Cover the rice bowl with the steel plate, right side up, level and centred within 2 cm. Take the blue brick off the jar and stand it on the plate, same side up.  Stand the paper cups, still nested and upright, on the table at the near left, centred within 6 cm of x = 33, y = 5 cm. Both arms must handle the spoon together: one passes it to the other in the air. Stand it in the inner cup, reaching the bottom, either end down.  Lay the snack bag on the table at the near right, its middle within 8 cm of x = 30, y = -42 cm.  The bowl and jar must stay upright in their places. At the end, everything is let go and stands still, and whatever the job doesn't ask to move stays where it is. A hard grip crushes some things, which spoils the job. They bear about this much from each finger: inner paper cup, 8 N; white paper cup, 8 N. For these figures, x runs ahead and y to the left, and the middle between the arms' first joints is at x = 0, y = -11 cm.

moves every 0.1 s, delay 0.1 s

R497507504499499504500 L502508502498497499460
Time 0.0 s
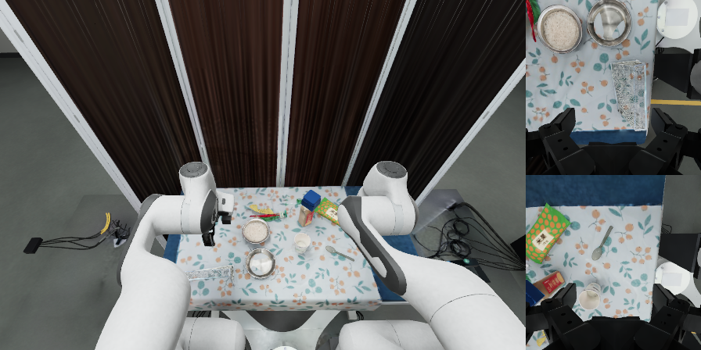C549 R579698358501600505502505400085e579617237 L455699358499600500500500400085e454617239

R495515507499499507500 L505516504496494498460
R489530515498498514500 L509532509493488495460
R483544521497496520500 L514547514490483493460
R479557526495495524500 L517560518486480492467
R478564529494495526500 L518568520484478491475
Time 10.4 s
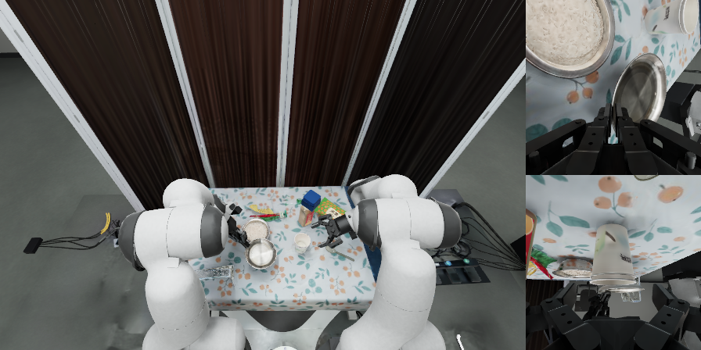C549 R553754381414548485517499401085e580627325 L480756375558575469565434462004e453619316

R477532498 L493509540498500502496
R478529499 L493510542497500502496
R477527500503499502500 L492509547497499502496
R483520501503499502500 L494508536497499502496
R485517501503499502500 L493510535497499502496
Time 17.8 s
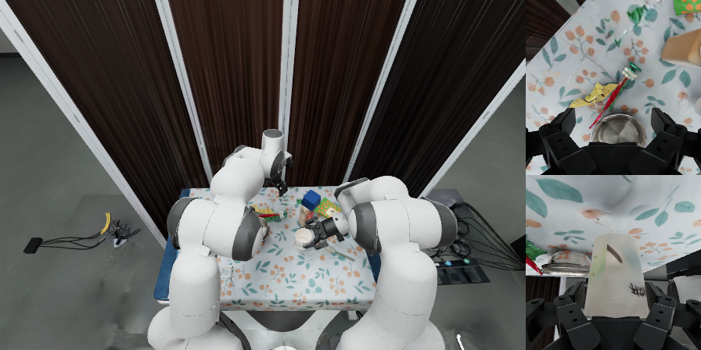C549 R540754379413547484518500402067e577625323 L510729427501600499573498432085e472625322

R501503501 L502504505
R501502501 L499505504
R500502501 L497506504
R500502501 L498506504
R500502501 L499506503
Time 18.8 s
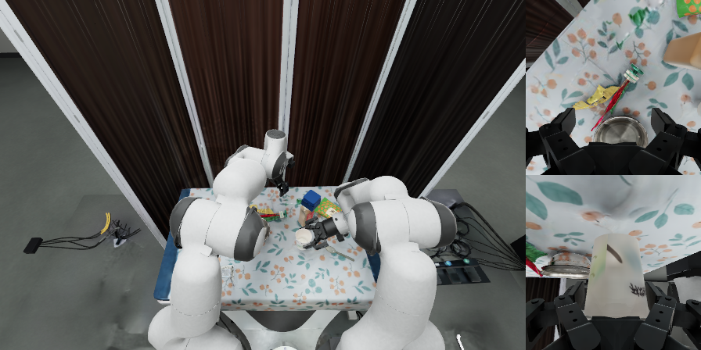C549 R540754379413547484518500402067e577626323 L511730428500600500573500432085e473625322

hold
R500500502 L500498501
R500500502 L499498501
R500500502
R500500502
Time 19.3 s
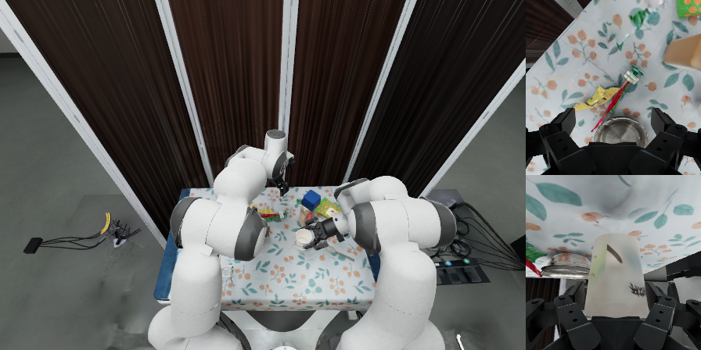C549 R540755379413547484518500402067e577626324 L511730429500600501573500432085e473626323

hold
hold
hold
hold
hold
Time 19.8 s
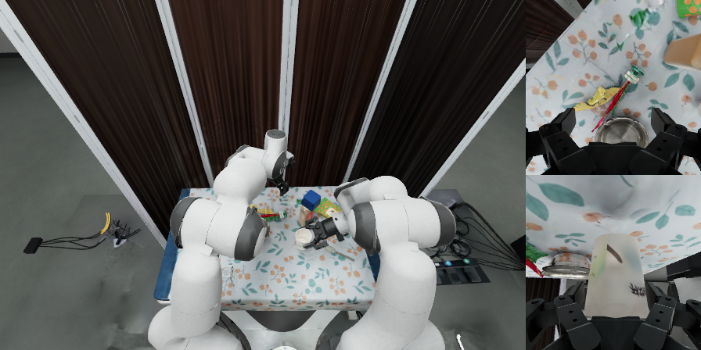C549 R540755379413547484518500402067e576626324 L511730429500600501573501431085e473626323

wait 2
R492499497
R485499494500498500500
R472499489500497500500
R461499485500496500500
R454499481500496500500
R451499480500497500500
R456498480500498500500
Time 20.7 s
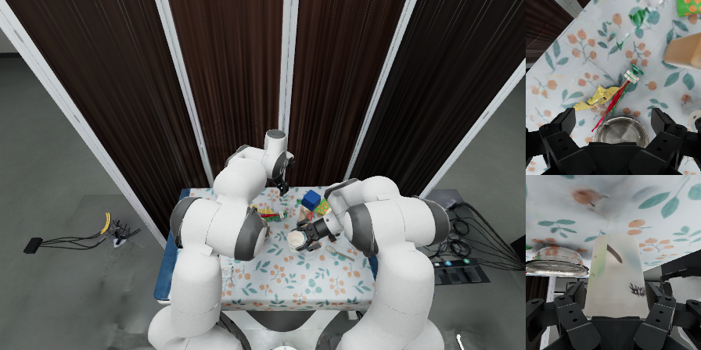C549 R529755376414547478525500403067e573626324 L511730429500600500573500431085e473626323

R457496480500498499500
R458495480500499499500
R461494481499500499500
R459493480499499499500
R458492479499499499500
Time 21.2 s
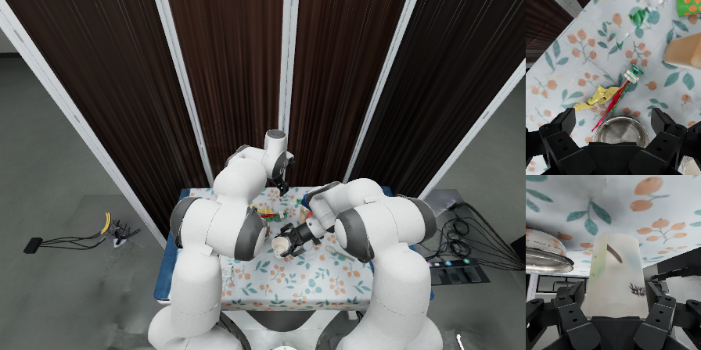C549 R513756370416547471533500405067e568626323 L511730429500600500573500431085e473626323

R460492481500500500500
R459492481500500499500
R459492480500499499500
R462492481499499499500
R460493482499499499500
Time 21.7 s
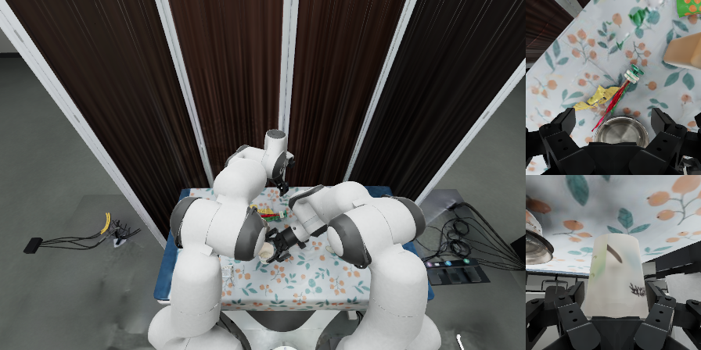C549 R497756363418547466539501408067e562626321 L511730429500600500573500431085e473626323

R459495484499499499500
R465496489
R470502492500501499500
R475508494500501499500
R480511496
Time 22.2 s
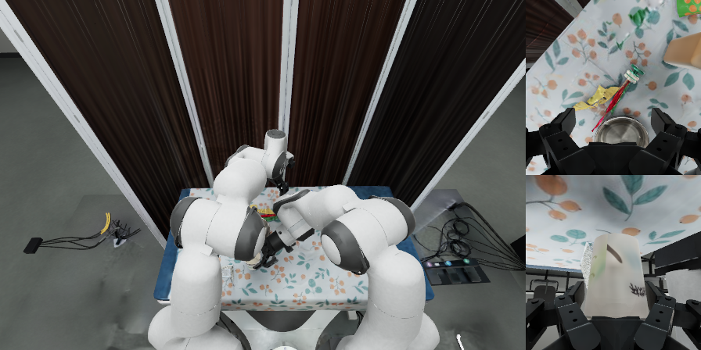C549 R484756356420547462544501410067e558626320 L511730429500600500573500431085e473626323

R484515499
R488516501
R491515502499502500500
R493514502
R494510503
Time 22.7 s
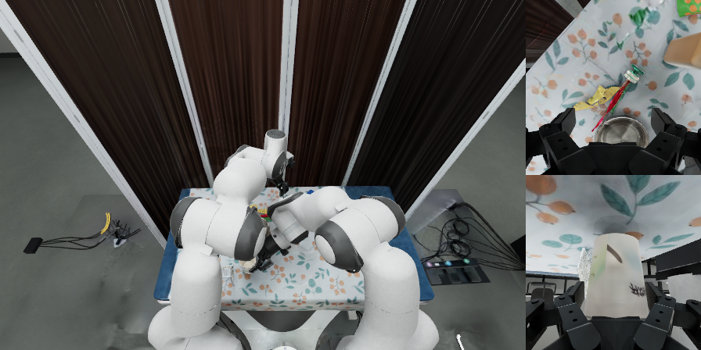C549 R480761355421548461544499410067e555629322 L511730429500600500573500431085e473626323

R494509503
R495508503
R495509502502502501500
R495507502502502501500
R495505502502502501500
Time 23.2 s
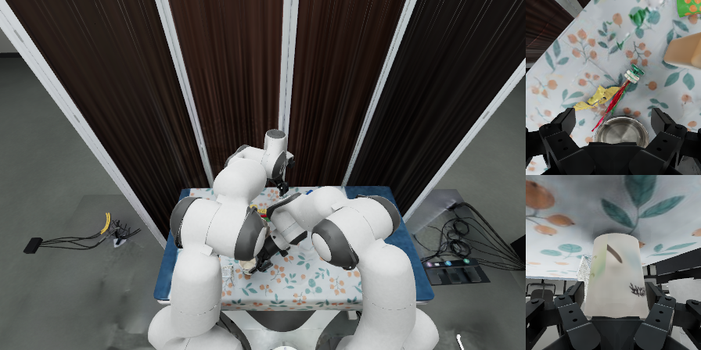C549 R480764355422547460544498410067e554631324 L511730429500600500573500431085e473626323

R495503502502502501500
R495501503502502501500
R496500503502503501500
R497500501
hold
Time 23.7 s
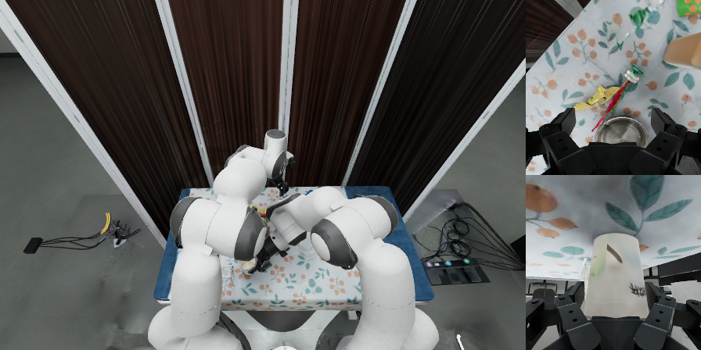C549 R479765356421547462543499410067e553632325 L511730429500600500573500431085e473626323

hold
R501501498
R502500498
R502500498
R502500498
R502499498
R501499499
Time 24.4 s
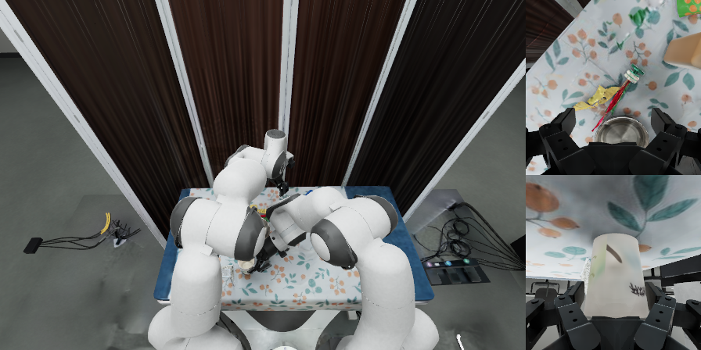C549 R478765356420547463542500409067e553632325 L511730429500600500573500431085e473626323

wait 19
R500502500
R500505500
R500507500
R500509500
R500508501500499501518
R499508501500499501518
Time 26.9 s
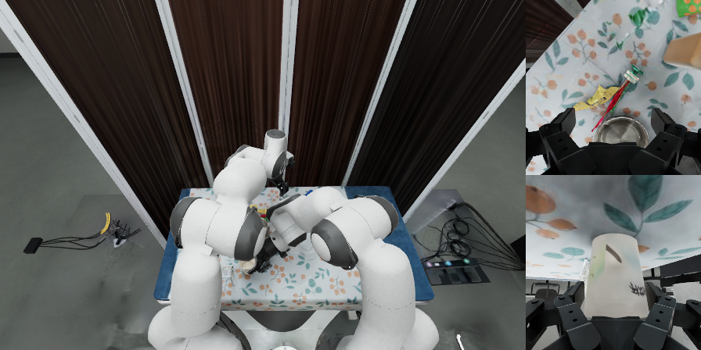C549 R479765355420548463542500409069e553632325 L511730429500600500573500431085e473626323

R499508501499499501515
R499508501
R499508501
R499508501
R499507501
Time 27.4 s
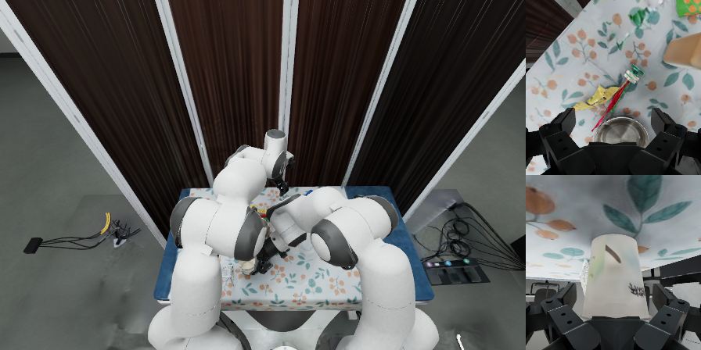C549 R479766355420548463542500409085e553632325 L511730429500600500573500431085e473626323

R498505502
R498502504
R497500504
R498498503
R499498501
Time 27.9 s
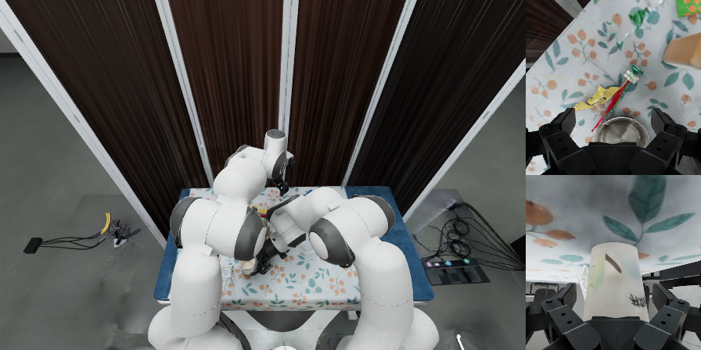C549 R479768355420547462543500410085e553634327 L511730429500600500573500431085e473626323

hold
R505498500
R509498502
R518496506 L510497497
R525494509 L519494495
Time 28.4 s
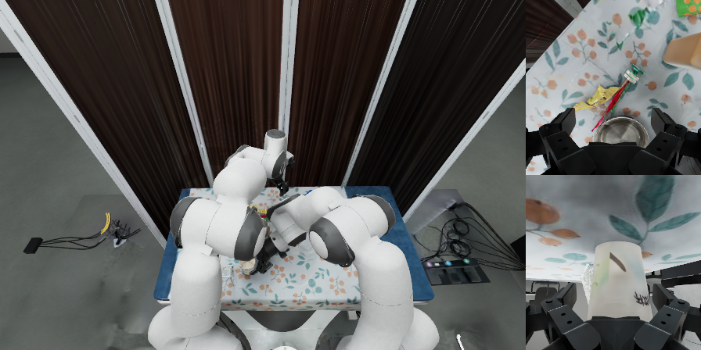C549 R479767357420546463542500409085e554634327 L511730429500600500573500431085e473625322

R534487512501500498500 L538487490
R539480514 L552482486
R547472513501502495500 L565478483
R554467510500504492500 L572476482
R564471504499508486460 L572476482500498502500
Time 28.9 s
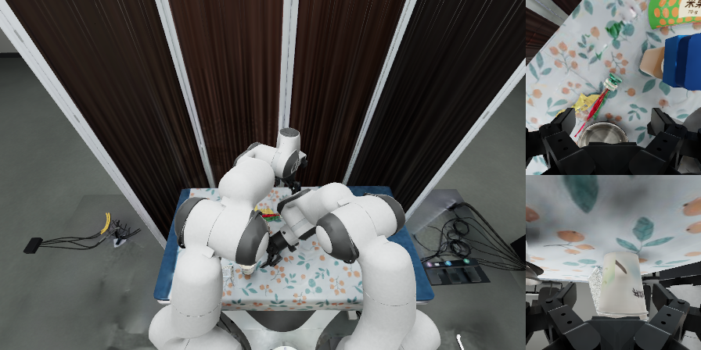C549 R491765364420548464541501409085e558632327 L526724423502600499571498430085e476625321

R570476498498511482460 L570478485501497503500
R575483494498514478460 L558487491501497503500
R577488492498516476470 L548497497502497503500
R578491492499517476486 L531508503502497504500
R578492493499517476500 L517516507502497504500
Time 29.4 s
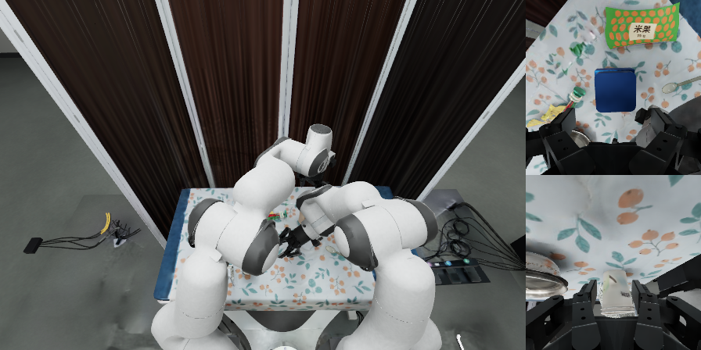C549 R517761368427563475527493404038e567623317 L551715414503600498571497429085e482626318

R577493494499518476500 L507516510502497504500
R577493495499518476500 L502512511502497504500
R576492495499518476500 L501508511502497504500
R575492495499518477500 L501505510503497504500
R574492496500518477500 L501505509503497504500
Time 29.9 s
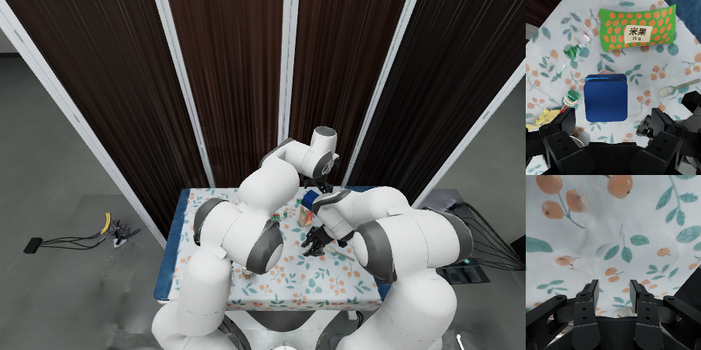C549 R547762370445583487503487401036e573616307 L554717414503600497571496429085e484628320

R573493496500518478500 L500506509503497504500
R573493497501519478500 L501506507502498503500
R572494497501519478500 L502505505
R563498497501519478500 L502503503
R553502497501519478500
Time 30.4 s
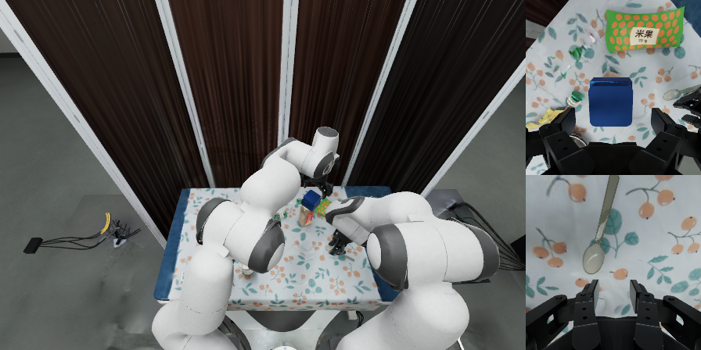C549 R576762371470595495479488403036e578613302 L554719416500600499572499431085e485629321

R535510496502517480500
R520517496502516481500 L498498500
R508520495502514483500 L498498499
R502522496501512485500 L498499498
R498516498501508490500 L499499498
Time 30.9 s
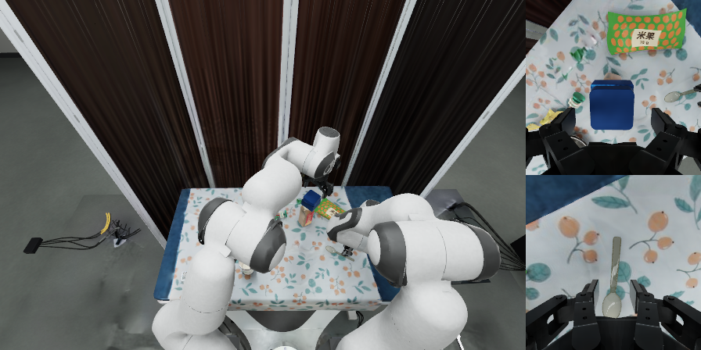C549 R589766371493600498459496409036e579614303 L554719417499600500573500431085e486630321

R498509499502505494500 L499499498
R499503500502503497500 L499499498
R501498501503503498500 L499499498
R500497501503502498500 L499499498
R499497501503502498500 L499499498
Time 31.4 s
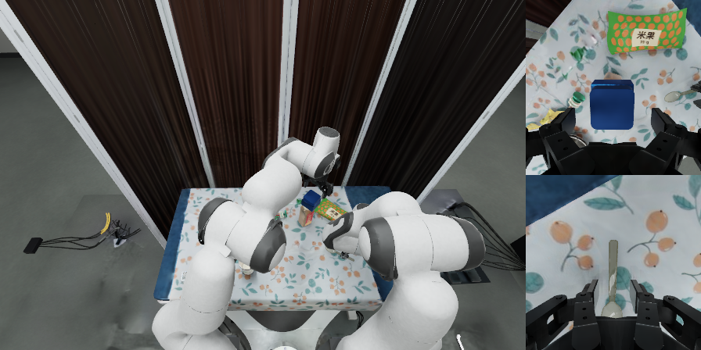C549 R589770370499600498455498411036e576616307 L554719417499600500573500431085e486630321

R498497500 L499499498
R497498498 L499499498
R497498497 L499499498
R498498497 L499499498
R499498498 L499500498
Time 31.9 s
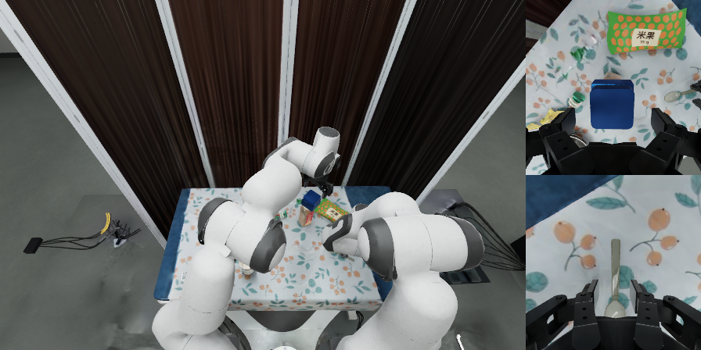C549 R589770371501600500454500411036e575616307 L554719417499600500573500431085e486630321

R500497499
R500497500 L500501498
R500497500
R500498500
hold
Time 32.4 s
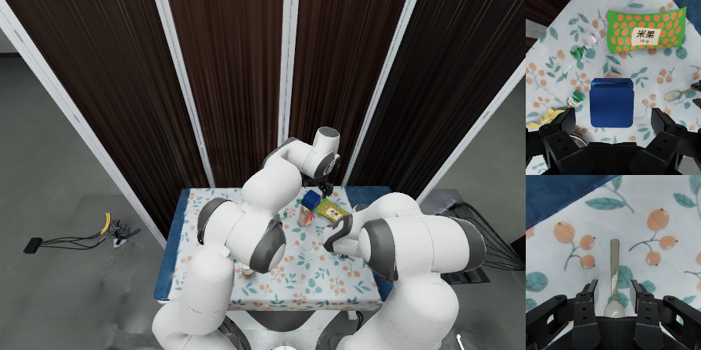C549 R589770371501600500454501411036e576615306 L554719416499600500573500431085e486630321

hold
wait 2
L500506501
L499511501
L499521501
L499528502
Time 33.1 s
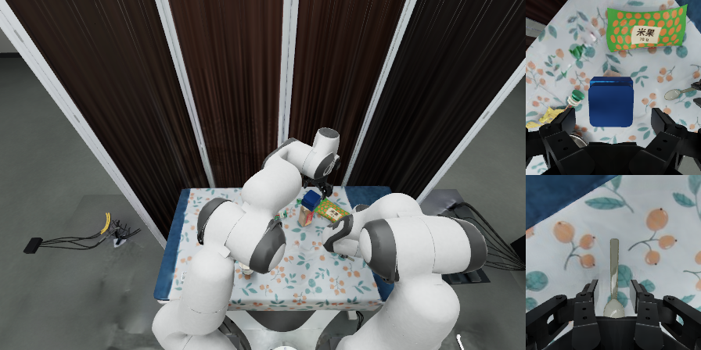C549 R589769371501600501454501411036e576615306 L553721415499600499573500431085e486630321

L500534503
L500538504
L501537506
L502534507
L503526508
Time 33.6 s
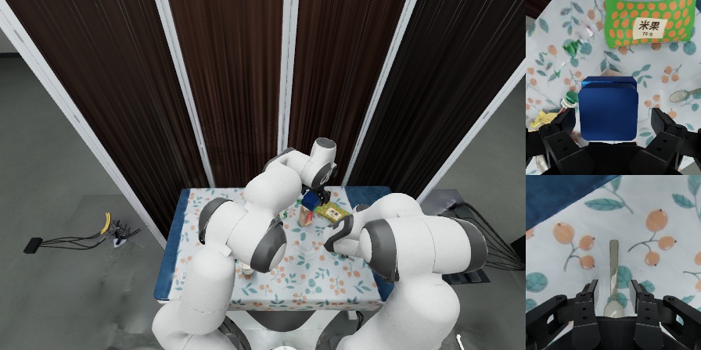C549 R589769370501600500454500411036e576615306 L552731414499600499573500431085e486630322

L503519509
L503512509
L503507509
L503505509
L503505509
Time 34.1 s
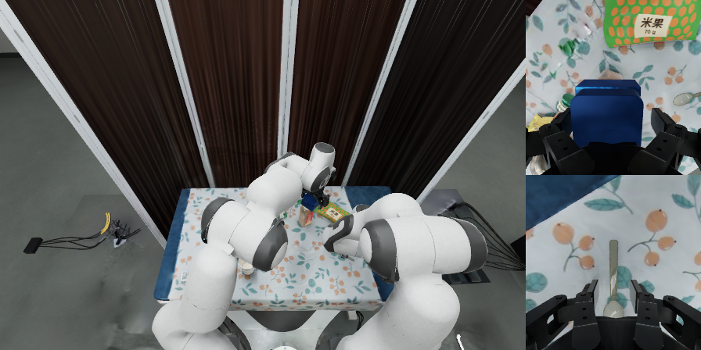C549 R589769370501600500454500411036e576615306 L552735414499600499573500431085e487632323

L503505508501501499460
L503505508501501499460
L502505508501501499460
L501505507500501499460
L501505505500500500460
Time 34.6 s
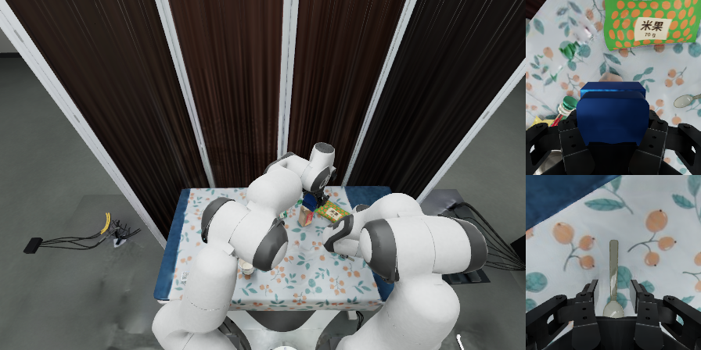C549 R589769370501600500454500411036e576615306 L553735415500600500572500431059e487632323

L501504504500500500460
L501504504500500500460
L500505503
L500505502
L500504501
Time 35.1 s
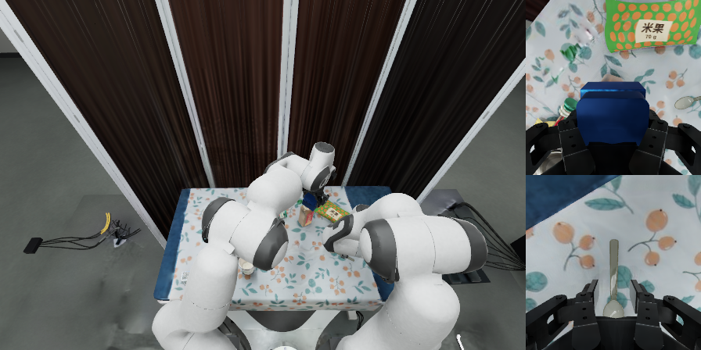C549 R589769370500600500454500411036e576615306 L553735416500600500572500431059e487633324

L500504501
L500498501
L500492501
L500483500
L500473500
L499468498
L498465496
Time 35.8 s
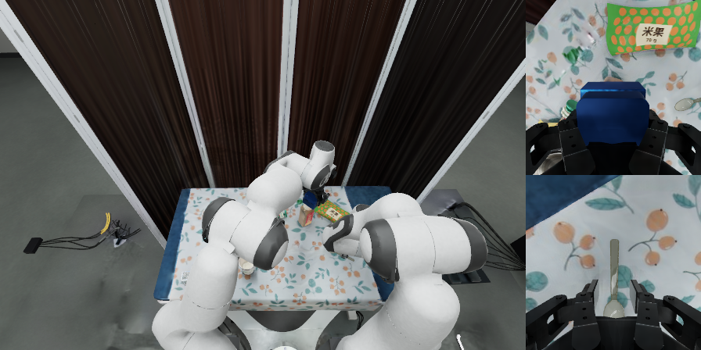C549 R589769371500600500454500411036e576615306 L554733417500600501572500431059e487633324

L497471494
L496478492
L495483491
L495486490
L495487490
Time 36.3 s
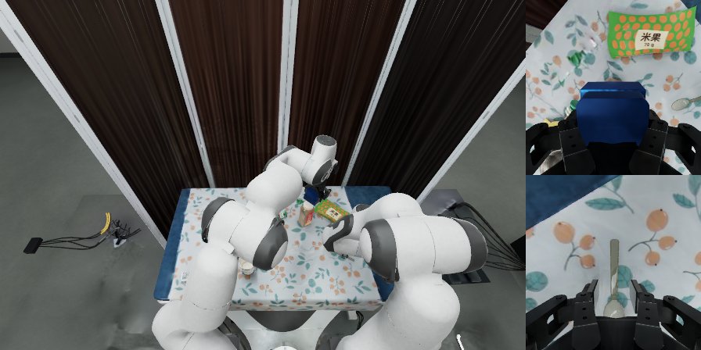C549 R589769371500600500454500411036e576615306 L554729419500600501572501431059e487632324

L495487490
L496488492
L497490493
L498495495
L499500496
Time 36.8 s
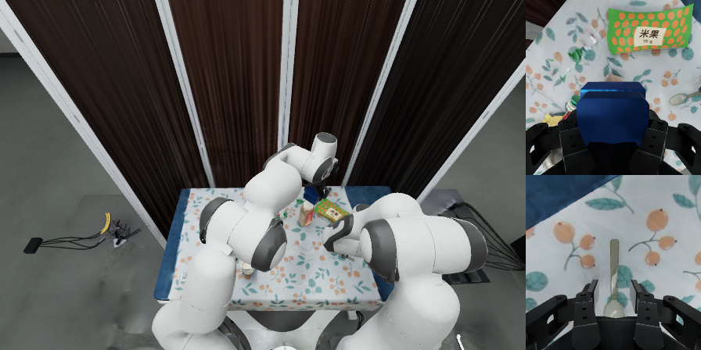C549 R589769371500600500454500411036e576615306 L553725417500600500572500431059e486631322

L499504496
L500504498
L501503499
L502501501
L503499502
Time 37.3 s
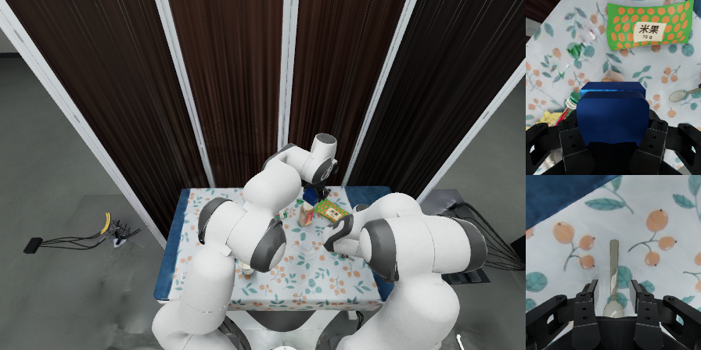C549 R589769370501600500454500411036e576615306 L552726416499600499572500431059e486630322

L503499502
L502499502
L502499502
hold
hold
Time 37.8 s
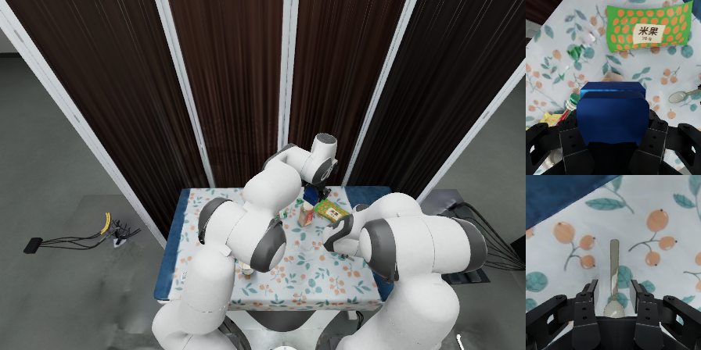C549 R589769371501600500454500411036e576615306 L553726416500600500572500430059e486630322

hold
L492504498500503500490
L484507496500506500490
L470513492499509500490
L459516488499511500490
L459515487499510500490
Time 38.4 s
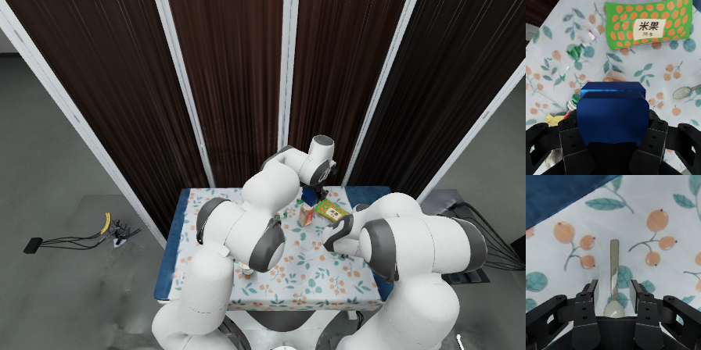C549 R589769371501600500454500411036e576615306 L550728416500600500567500426059e485629321

L457515485500510500490
L457514483500511500490
L456515482500513500490
L464512484500510500490
L463512485500510500490
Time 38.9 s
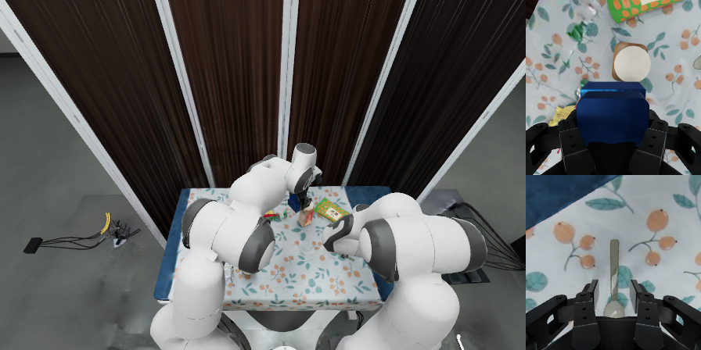C549 R589769371501600500454500411036e576615306 L534734412499600500556500417059e479624318

L462513485500511500490
L458516485500513499490
L465513487500510500490
L464513486500510500490
L463513486500511499490
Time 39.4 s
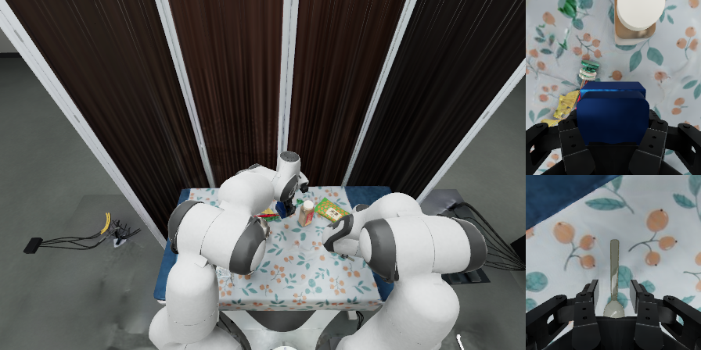C549 R589769371501600500454500411036e576615306 L521740408499600500544500410059e473621315

L460514485500513499490
L466511487500510499490
L465512487500510500490
L464512487500511499490
L461515486500512499490
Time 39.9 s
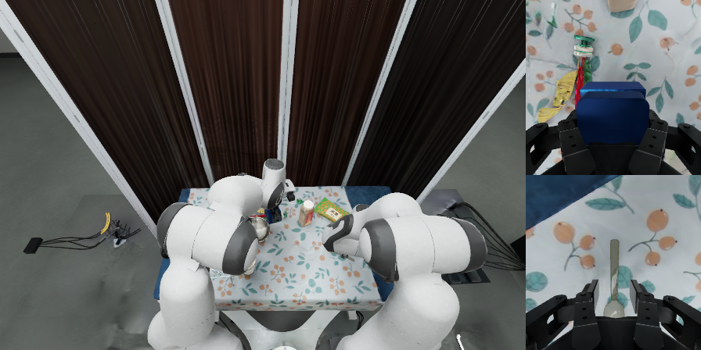C549 R589769371501600500454500411036e576615306 L507746404499600499530500405059e469619313

L468511489500509499490
L468516489500508500490
L471518490500508499490
L472520490500509499490
L479515493500506500490
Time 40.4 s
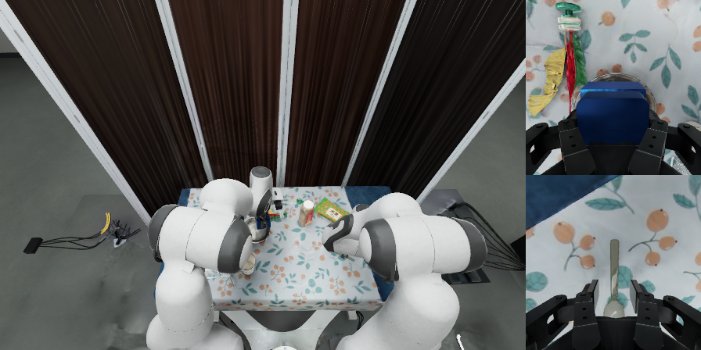C549 R589769371501600500454500411036e576615306 L495752401499600500518500402059e466618313

L484516495500504500490
L489516498500503500490
L491517500500503500490
L491518501
L491518503500502500490
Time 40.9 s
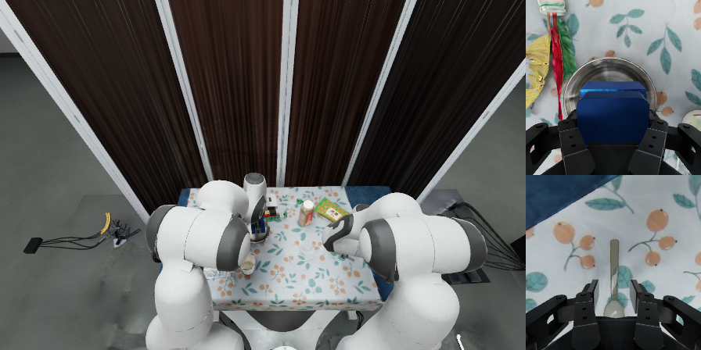C549 R589769371500600500454500411036e576615306 L490757398500600500512500401059e465618313

L492518504
L494517505
L496517505
L496517505
L497516505
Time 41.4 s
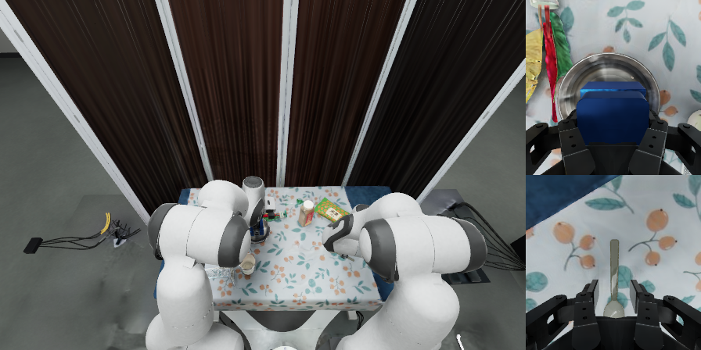C549 R589769371500600500454500411036e576615306 L489761397500600500511500401059e465619315

L497513505
L497510505
L497508505
L497507506
L497506506
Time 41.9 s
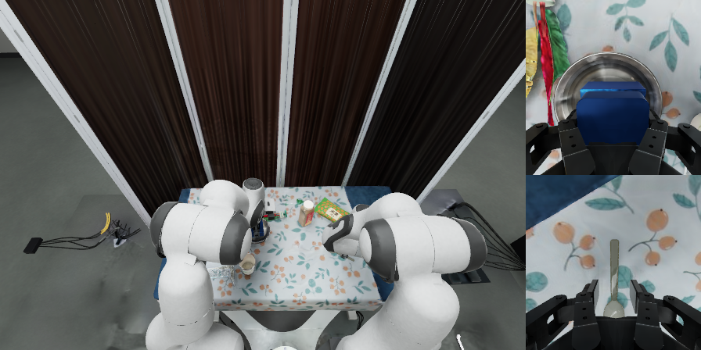C549 R589769371500600500454500411036e576615306 L489763397500600500511500401059e466620317

L498505505
L499503505
L501501504
L501499502
hold
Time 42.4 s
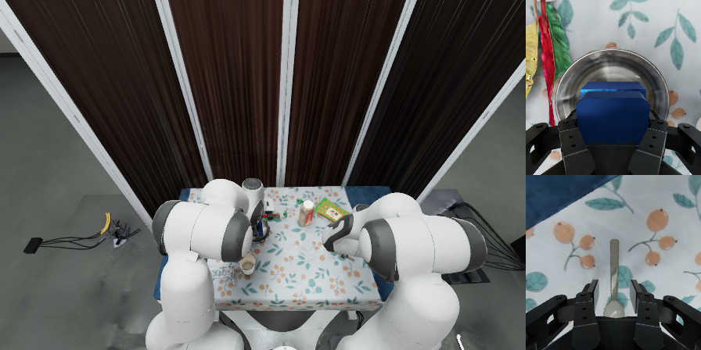C549 R589769371500600500454500411036e576615306 L488765399499600500511500401059e466621319

hold
hold
L500499498
L500499498
L500499498
L500499498
L500499498
L500499498
L500499498
L500499498
L500499498
L500499498
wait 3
R500503501
R500506502
R501507502
R502509503
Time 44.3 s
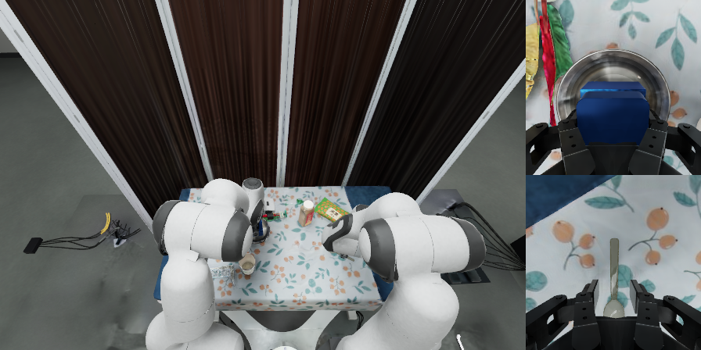C549 R588770371500600500454500411036e576616307 L488765399499600500511500401059e466621319

R504510504
R504509505
R504509504
R504509504
R503508503
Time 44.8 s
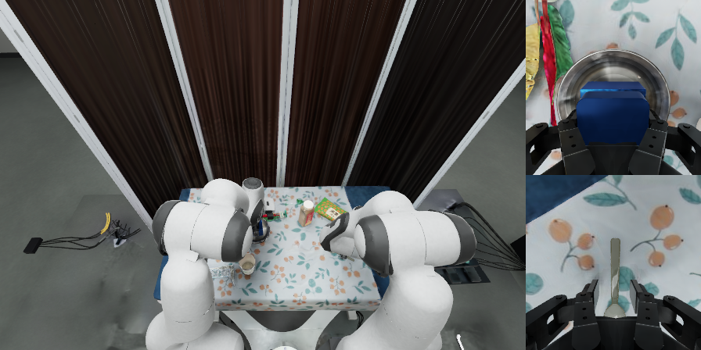C549 R589773371500600500454500411036e575617310 L488764399499600500511500401059e466621319

R503509503
R503509503
R503509503
R503509503
R503509503
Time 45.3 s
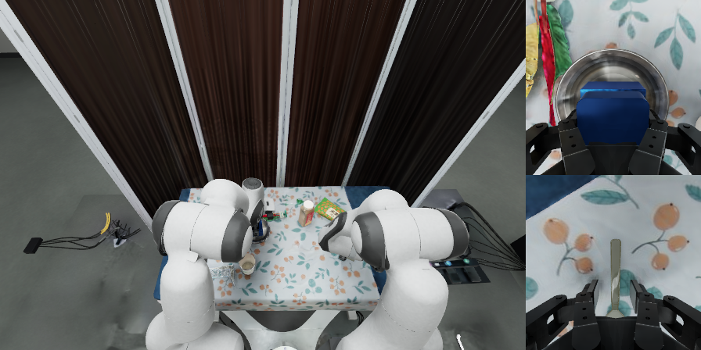C549 R589776371501600500454500411036e574619313 L488764398499600500511500401059e466621318

R502509504
R500500500
hold
R500499500
R500498499
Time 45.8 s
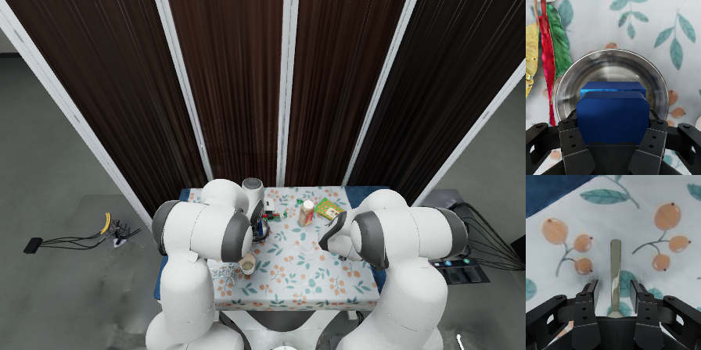C549 R589777371500600500454500411036e574619314 L488764398499600500511500401059e466621318

R500497499
R500496498
R500496498
R500495497
R500495497
R500494497
R500494497
R501494497500500500464
R501494497500500500464
R501494498500500500467
R502494498500500499482
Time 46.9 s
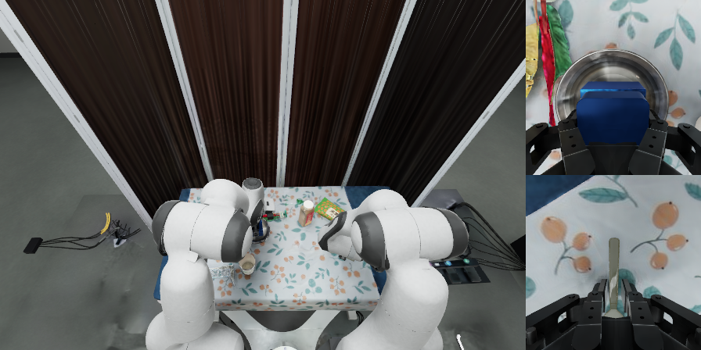C549 R588776371500600500454500411008e574619313 L488764398499600500511500401059e466621318

R502494497500500499492
R502494497500500499491
R501494497500500500491
R501494497
R501494497
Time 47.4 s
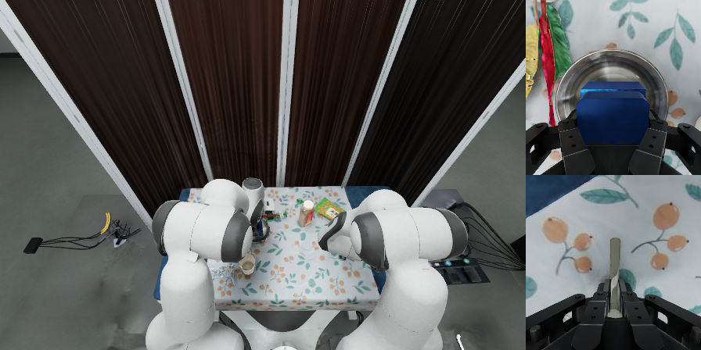C549 R588776371500600500454500411008e574619313 L488764398499600500511500401059e466621318

R501494497
R501495497
R500488497
R499481497
R497468496
R495457496
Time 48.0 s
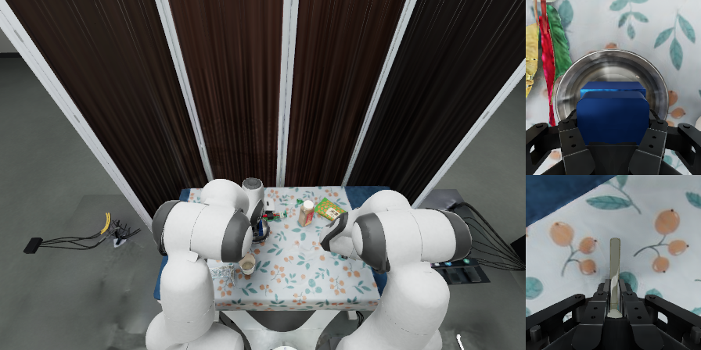C549 R590774371502600500456501410008e575618311 L488764398499600500511500401059e466621318

R494464495
R493475495500502502491
R495488494
R497497494
R499501496
